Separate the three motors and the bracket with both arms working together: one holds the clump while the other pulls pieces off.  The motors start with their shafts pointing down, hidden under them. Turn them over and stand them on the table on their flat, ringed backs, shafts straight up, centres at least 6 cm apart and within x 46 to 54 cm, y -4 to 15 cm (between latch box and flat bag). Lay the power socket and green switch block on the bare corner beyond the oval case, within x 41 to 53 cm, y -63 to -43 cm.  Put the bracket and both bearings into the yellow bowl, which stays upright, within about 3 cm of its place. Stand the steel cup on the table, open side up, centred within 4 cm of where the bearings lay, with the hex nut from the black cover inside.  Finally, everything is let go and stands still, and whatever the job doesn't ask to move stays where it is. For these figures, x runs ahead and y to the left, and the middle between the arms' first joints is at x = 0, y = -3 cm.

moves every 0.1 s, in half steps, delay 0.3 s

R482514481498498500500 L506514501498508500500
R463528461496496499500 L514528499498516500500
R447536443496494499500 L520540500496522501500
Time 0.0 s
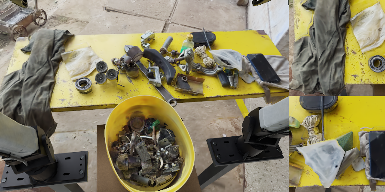C555 R591569379495589546599499513098 L430568357495589546599499511099

R463516459 L520524500500520502500
R468512462 L523516501505522503500
R466520462504502499500 L525520501505524503500
R453534449500500498500 L529530500502528502500
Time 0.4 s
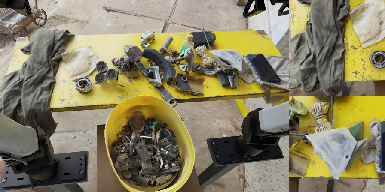C555 R586574374494591541599499517098 L431573357497590543600499508099

R468518464 L523520501502522500500
R470516465502504500500 L523520503504524499500
R468522464502506498500 L525522503504526501500
R457536450498502498500 L531532502502530502500
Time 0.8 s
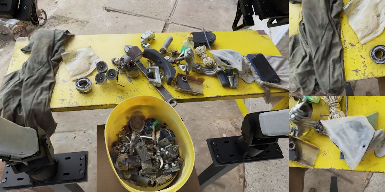C555 R578579365492591540598499522098 L433579357501591541600501497099

R472522463 L527520501504524499500
R475520466502508500500 L525518503504524499500
R470524461502508500500 L525522503504526501500
R456536448500504498500 L531530500502528502500
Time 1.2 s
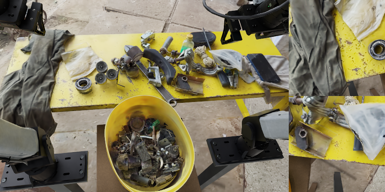C555 R570584357491592538597499526098 L436585357504592540599501487099

R475522466502508500500 L526520499502524500500
R477520470502512500460 L525520501502524500473
R473524467502512500460 L525522503504526499473
R459534451500506498463 L531534500502528500486
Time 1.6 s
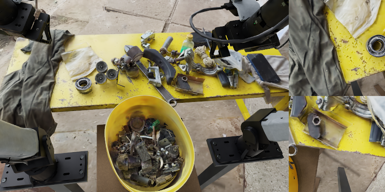C555 R563589350491593535595498530098 L438590357508592538597502477099

R475524466502508500483 L526522499502522498500
R476524472502512500491 L527520501504524499500
R471528469502512500500 L527522501504526499500
R456536456500506498500 L532534497500530498500
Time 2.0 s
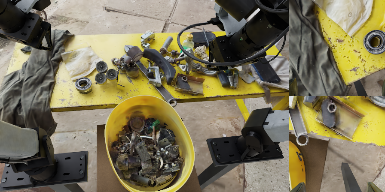C555 R557593343491594534595498532051 L440595357510593536595502468072

R470526472502508500500 L526522499502522498500
R470524474502510502500 L525522501502524498500
R465526468502508502500 L527528501500526498500
R454536454 L531538500498528498500
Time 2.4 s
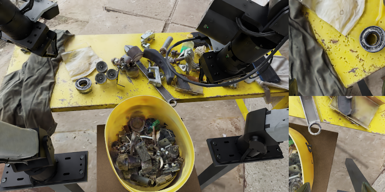C555 R550599335491595531594497534043 L443600357513593534590502457072

R467528470502506500500 L526530499498522498500
R468526474502508502500 L526530499497524496500
R463526469502506502500 L527532501499524496500
R454536456502502500500 L531542500497528496500
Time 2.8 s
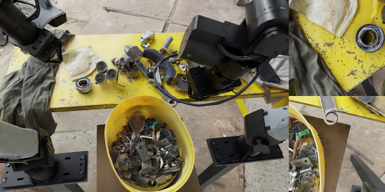C555 R543604327492595529593497536043 L446605357516594531586503449072

R467528470 L526532499497522496500
R468528472502504502500 L526530499497524496500
R463528467500504502500 L528532498498526498500
R453538452500500498500 L532542495495530497500
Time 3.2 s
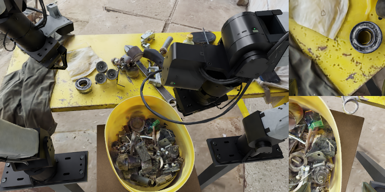C555 R536609321492596528593497537043 L448610357518594528580502440072

R464528467 L527532494495522497500
R460524465500502502500 L526530497497522496500
R455520458499500504500 L528532498499524496500
R447526450496498503500 L530540496497526496500
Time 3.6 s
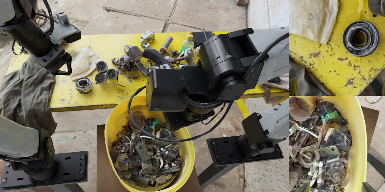C555 R530614314493596527593496538043 L451616357520595525573502432072

R455518462 L525532495495522497500
R461512469497500505500 L524526495497520496500
R466508472 L522520496497518496500
R467510470 L523522493497518495500
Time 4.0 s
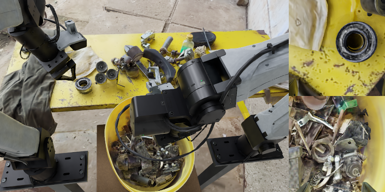C555 R524620308493596526592496539043 L453621357521595522567502425072

R472510475498500502500 L521520492495516495500
R479506480 L521518492495514495500
R482502483500500500500 L518516490495512495500
R485502485 L518514490495512495500
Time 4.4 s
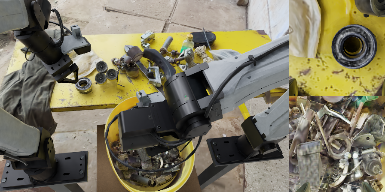C555 R519623303492597524592498540042 L455624358522595520561502421072

R485502485 L518514488495510495500
R487504486500498500500 L518512488495510495500
R487502488 L518514488495510495500
R492500491 L516510489495508495500
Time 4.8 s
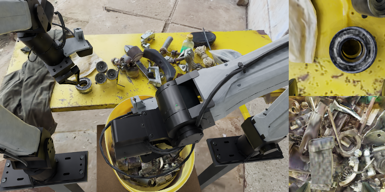C555 R516625301491597523591499540042 L456626358522596519558503419072

R495498495 L514508487495508495500
R497496496 L514506487494506493500
R498496498 L514506487494506493500
R500496498 L514506487494504493500
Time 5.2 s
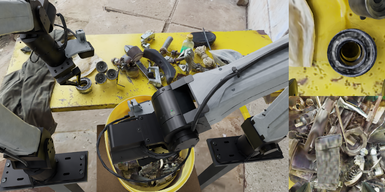C555 R515626299491597523591499541042 L456627358523596519556503417072

R500496498 L510506488495504495500
R500496498 L508502490495502497500
R502498502 L505500493
R505498503 L503500495
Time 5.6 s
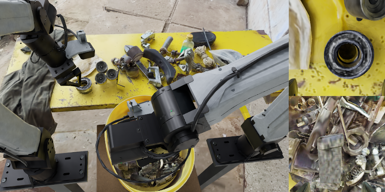C555 R514626299490597522591500541042 L457627357524595518555501416072

R507500505
R505500503
hold
hold
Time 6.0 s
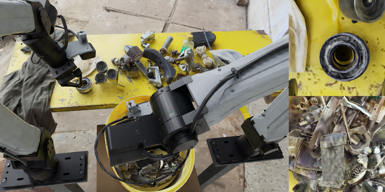C555 R514625298490597522591500541042 L458628357526595517554500416072

hold
hold
hold
R494520501 L507516503
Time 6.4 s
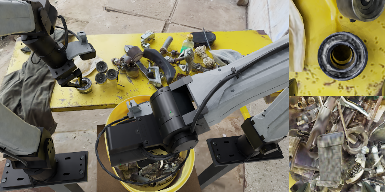C555 R515625299491597523591499541042 L458628357526595516554500416072

R488536502 L513530503
R486548503 L515538505
R490540502 L508528509
R491534506 L504520518506496501500
R491528506 L502516518506496501500
R494530509 L501520516504496501500
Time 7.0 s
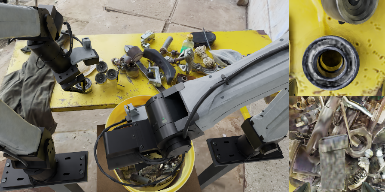C555 R514629298492597524591497541042 L460632355526596512552497415072

R496530509 L503518514504496501500
R496528509 L503518514504496501500
R496526509 L501516514504496501500
R496528511 L500516512504494501500
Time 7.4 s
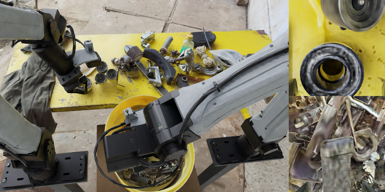C555 R513632298491597523591498541042 L461635356527596513552497415072

R496524511 L500514512504494501500
R498520511 L498508511504496501500
R500514508 L496504511505496503500
R502510508 L496502509505496503500
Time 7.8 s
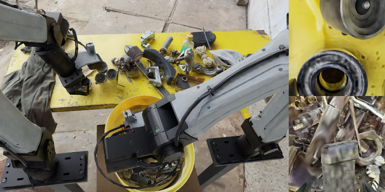C555 R512635299491597523591499541042 L462637356527595513552497415072

R502510508 L496502509
R504510507 L495502507
R503508505 L495502507
R500506502 L495500503
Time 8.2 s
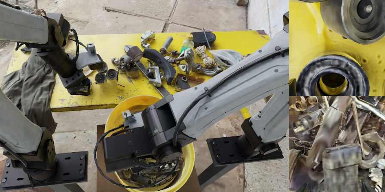C555 R512637299490597523591499541042 L463638357527595514552498415072

R500502500 L496500503
hold
hold
R500500500500500502460 L500498500500500500460
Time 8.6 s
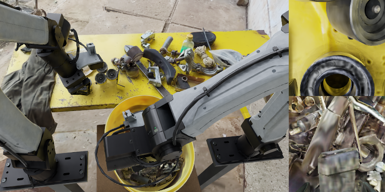C555 R512638300491597523591499542042 L462638357526595515553499416072

R500500500500500502460 L500498500500500498460
R500498500500500502476 L500498500500500498460
R500496498498500502476 L502500498500500498460
R500496498498500500476 L502500498500500498460
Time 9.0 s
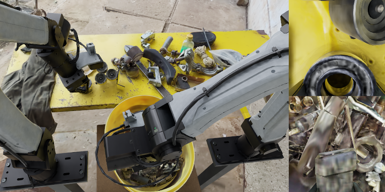C555 R512638300491597524591498542025 L462638358525596516554500416054

R502456502 L502468500
R503416505 L502438500
R515382525 L500410502
R525366542 L502390510
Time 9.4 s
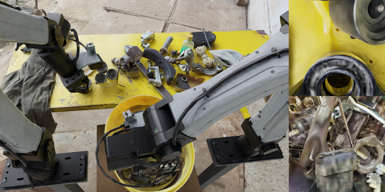C555 R512638300491597524591499542025 L462638358525596516554500416054

R532406536 L501418506
R531452520501496494490 L503454495
R521486502500494492490 L501482487
R509494496499496494490 L503486493
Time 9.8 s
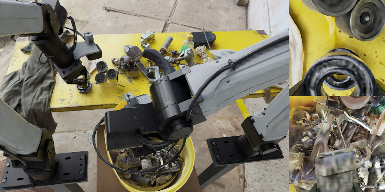C555 R512623305487596523592502540025 L462627359525595517554501416054

R505492495 L502484502
R503492495 L503484505
R499492496 L502484508
R497492495 L502486510
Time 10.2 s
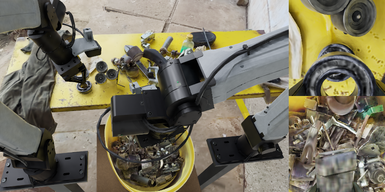C555 R515620307490597524591500541025 L462625357525596515554499416054

R495494497 L504488507
R497496496 L503494504
hold
hold
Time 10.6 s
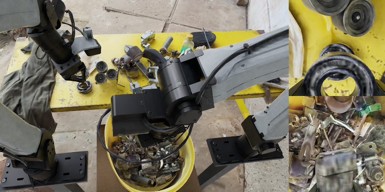C555 R516620307491597523591498541025 L462624358525596515554499416054

hold
hold
R519488521 L512498489
R539480541 L522494477500504502490
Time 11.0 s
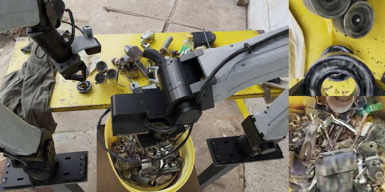C555 R516619306491597523591499541025 L462623358526595516554499416054

R557472558 L530494467
R556484552 L524502466
R557490549503498493490 L518512459492500502490
R562494551502496491490 L517516456491498504490
R571490559500498492490 L525512452493500504490
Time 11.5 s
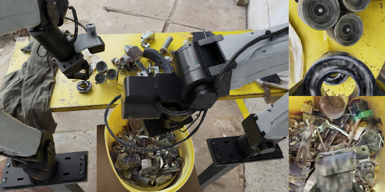C555 R520614311487597522591503541025 L466620357527594519551502414054

R557490549501498494490 L518512459493500504490
R556492545501496494490 L515514462493498506490
R559496547500494492490 L514518460493496506490
R569494555498496492490 L521518455493498506490
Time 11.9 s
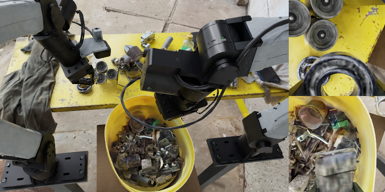C555 R528611320487596523592502539025 L471619351529594517549501413054

R556496544498496492490 L513516463493498507490
R555498540498492492490 L512516467493496507490
R556502544498492492490 L513520465493496507490
R564500554497494495490 L518522458495498507490
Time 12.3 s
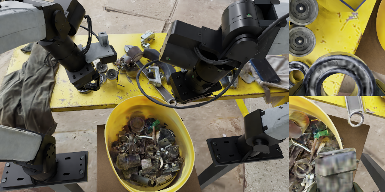C555 R536607329488596524593502538025 L475619346530594516547500412054

R551502538499494494490 L509520465495496507490
R549506537497490495490 L510518467495496507490
R549510539497488495490 L512520469496494509490
R560508555497492496490 L519522461496496509490
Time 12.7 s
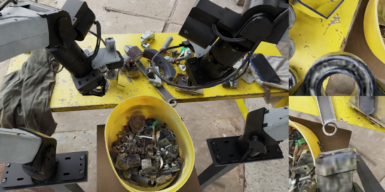C555 R545604337489596524593501536025 L480619341530594514545499411054

R545508538497490496490 L508520472498496509490
R540510537498486498490 L507518474498494509490
R541512542498486498490 L511520473500494508490
R553510558498490500490 L517520464498496509490
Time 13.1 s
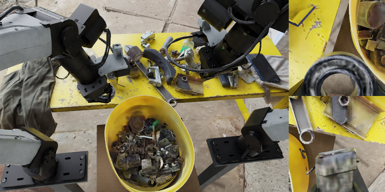C555 R554603345491597524594500535025 L485619336530594513543499410054

R536510546498488500490 L509520474499494506490
R531508549500486502490 L508518480499494506490
R532504557501486504490 L512520477502494508490
R544502573503490505490 L521520471502496508490
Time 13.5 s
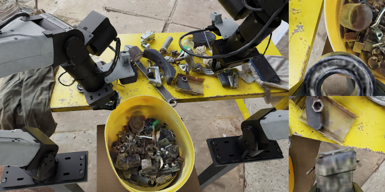C555 R562603351492597522594500535025 L488619331530595512541499409054

R529498563505490505490 L512518481501494506490
R527500562507486505490 L511516485503492505490
R534498564507488507490 L515516485503492505490
R546500576506492507490 L524516477505496505490
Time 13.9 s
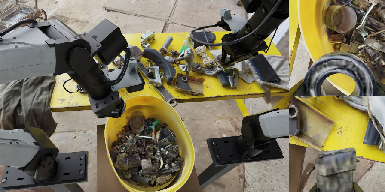C555 R572605359493598520594500535025 L493619325530595510539497408054

R536500564505492505490 L517516484505494505490
R532500565507490505490 L516516489505492505490
R538500566507490505490 L518518486505492505490
R548500576505492505490 L525518481505496505490
